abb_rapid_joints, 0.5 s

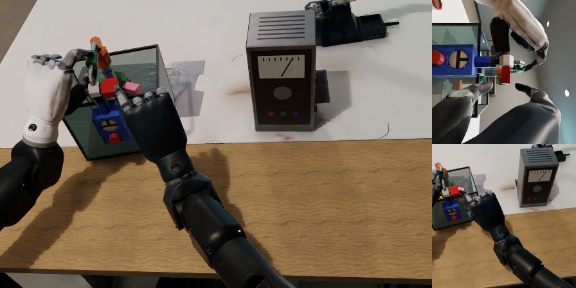R joints -43 8 40 38 -67 8 -54, 497 148 208, 61 79 3, -2 -2 100, 32, tips -19 73 181, -21 130 190, -26 87 129, -44 91 126, -64 96 121. L joints -34 32 -29 20 53 3 56, 548 205 244, 86 -51 -7, 2 -12 99, 17, tips 11 99 157, 9 149 162, 19 114 109, 37 109 105, 54 114 103. Camera 12 -189 710, 60 23 -76, 19 -97 -14
T_ROB_R: MoveAbsJ [-42.7,8.0,40.4,38.2,-66.6,8.2,-54.1], vmax, fine, tool0;
T_ROB_R: g_MoveTo 31.7;
T_ROB_R: Set_thumb [-18.6,73.1,181.0];
T_ROB_R: Set_index [-20.8,129.8,189.7];
T_ROB_R: Set_middle [-26.3,87.1,128.5];
T_ROB_R: Set_ring [-43.8,90.8,126.4];
T_ROB_R: Set_little [-64.5,96.0,121.0];
T_ROB_L: MoveAbsJ [-34.4,32.4,-29.1,19.8,53.4,3.1,55.7], vmax, fine, tool0;
T_ROB_L: g_MoveTo 17.4;
T_ROB_L: Set_thumb [10.5,99.4,157.0];
T_ROB_L: Set_index [9.4,149.2,161.6];
T_ROB_L: Set_middle [19.4,114.2,109.3];
T_ROB_L: Set_ring [36.5,109.3,105.4];
T_ROB_L: Set_little [54.0,113.6,103.0];

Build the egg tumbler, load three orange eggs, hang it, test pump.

T_ROB_R: MoveAbsJ [-46.0,10.7,39.5,45.2,-65.8,7.3,-57.3], vmax, fine, tool0;
T_ROB_R: g_MoveTo 28.1;
T_ROB_R: Set_index [-20.8,130.5,189.8];
T_ROB_L: g_MoveTo 0.0;
T_ROB_L: Set_thumb [10.5,99.1,157.1];
T_ROB_L: Set_index [9.4,148.8,161.5];
T_ROB_L: Set_ring [36.5,109.4,105.2];
